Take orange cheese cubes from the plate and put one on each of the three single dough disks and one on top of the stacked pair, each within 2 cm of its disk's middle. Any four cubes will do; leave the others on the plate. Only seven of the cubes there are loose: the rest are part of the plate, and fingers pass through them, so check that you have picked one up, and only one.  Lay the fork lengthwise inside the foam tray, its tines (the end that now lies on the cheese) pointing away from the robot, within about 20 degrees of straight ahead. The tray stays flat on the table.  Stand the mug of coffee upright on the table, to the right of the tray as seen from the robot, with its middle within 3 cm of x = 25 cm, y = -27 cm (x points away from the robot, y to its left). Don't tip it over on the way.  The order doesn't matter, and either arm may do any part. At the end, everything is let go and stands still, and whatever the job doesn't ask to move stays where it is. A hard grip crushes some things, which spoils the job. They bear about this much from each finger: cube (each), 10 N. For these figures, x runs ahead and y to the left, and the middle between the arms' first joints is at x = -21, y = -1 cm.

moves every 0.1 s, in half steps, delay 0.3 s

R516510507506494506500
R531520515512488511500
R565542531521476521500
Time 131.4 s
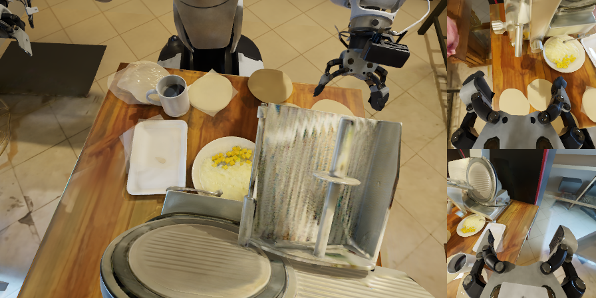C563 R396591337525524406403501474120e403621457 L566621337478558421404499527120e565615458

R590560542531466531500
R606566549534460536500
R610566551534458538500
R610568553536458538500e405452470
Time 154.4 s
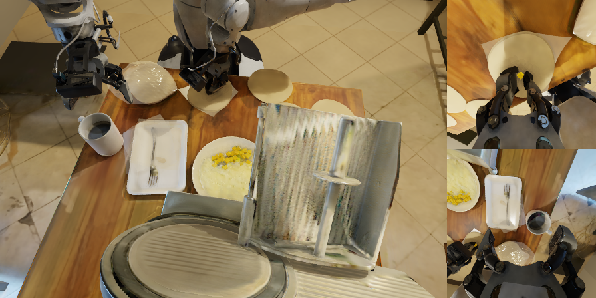C563 R433625338507589454401500486119e366571414 L491665385483597483429500571011e575602423

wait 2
L500480498
L500458498
L510452452500506500500
L522456407500512500500e513452443
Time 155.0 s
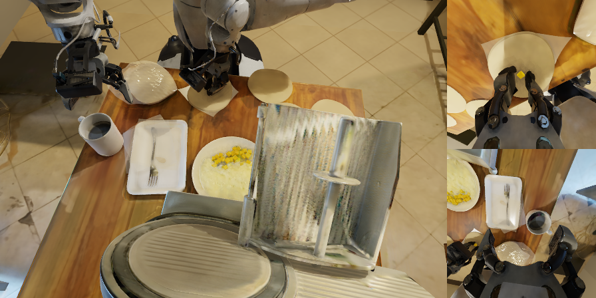C563 R433625338507589454401500486119e366571414 L491664385483597483429500571017e575601422

L538474366496512500500e511442436
L543488350494516498500
L547496352498514498500
L541494356498514500500
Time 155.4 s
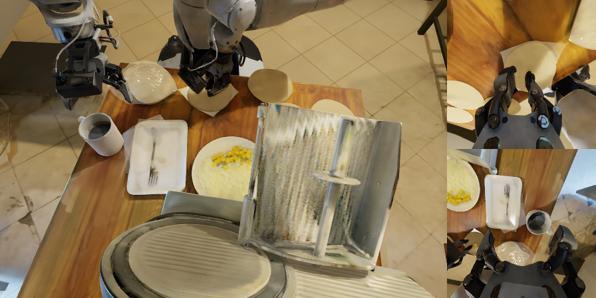C563 R433625338507589454401500486119e366571414 L493656374481597486435498576017e576596415

L539500362498514498500
L536504368500512498500
L524520413500506500500
L516532457
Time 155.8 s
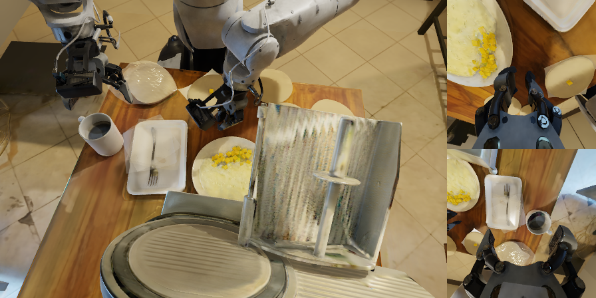C563 R433625338507589454401500486119e366571414 L501656345480597487446499584017e573589405

L506526490e490494492
L502510498e498492494
hold
hold
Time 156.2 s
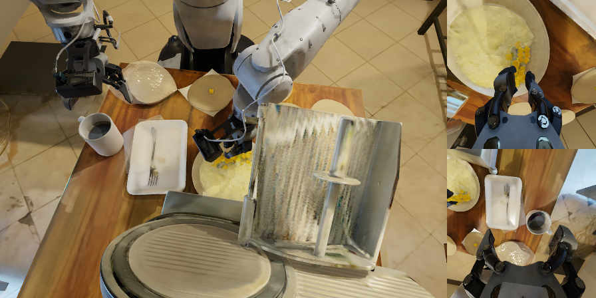C563 R433625338507589454401500486119e366571414 L505660330479597488449499586017e566585399

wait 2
L502510500
L500520502
L500524504
L500526506
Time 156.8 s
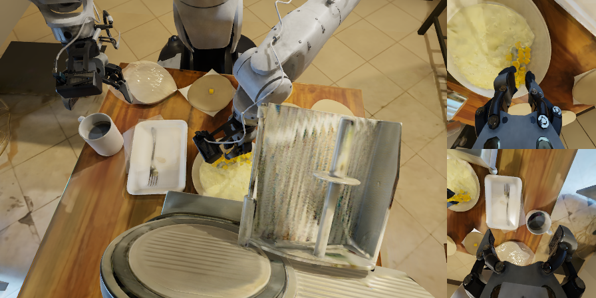C563 R433625338507589454401500486119e366571414 L505661330479597488449500586017e566584398

L500516504
L500508504
L498502504
hold
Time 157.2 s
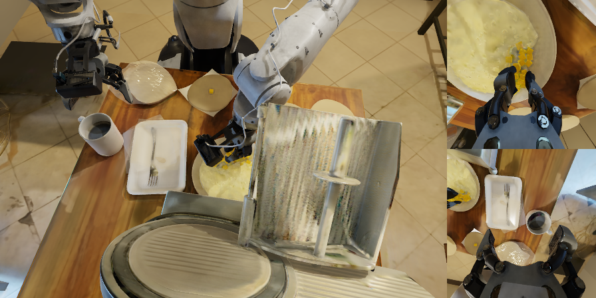C563 R433625338507589454401500486119e366571414 L506664330479597488449500586017e565585399

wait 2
L500502502500502500491
L500502502500502500491
L500500500500500500494
hold
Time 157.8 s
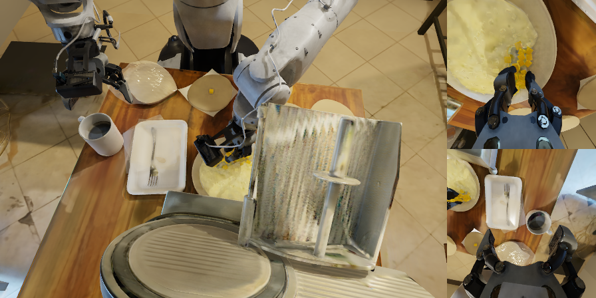C563 R433625338507589454401500486119e366571414 L505665330479597488449500586015e565585399

hold
hold
L500486500
L500472500
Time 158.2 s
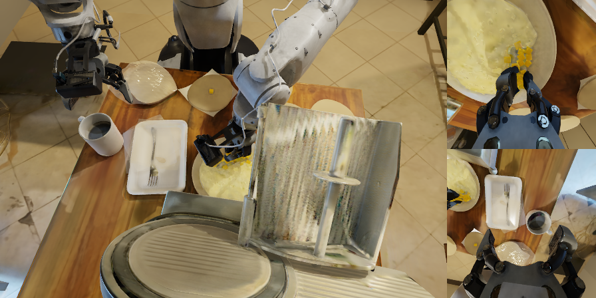C563 R433625338507589454401500486119e366571414 L505665330479597488449500586009e565585399

L509454516
L516444533
L516462535
L512484533
L509496520
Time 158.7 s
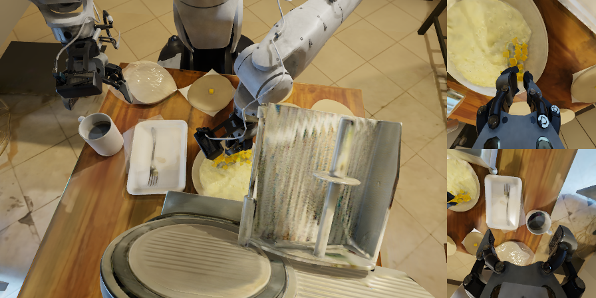C563 R433625338507589454401500486119e366571414 L506658333479597488449499586009e569584400

L504498506e508492498
Le502492496
L502496496
L502498496
